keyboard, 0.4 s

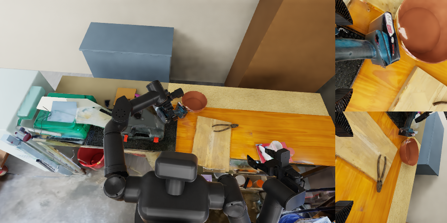R 499 1006 358, -27 59 76, 94 1 33, 105. L 70 1153 685, 37 93 4, 34 -9 -94, 105. Camera 1239, 2 85 52, 100 -2 0

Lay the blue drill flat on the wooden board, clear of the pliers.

L> f7 w1 x40
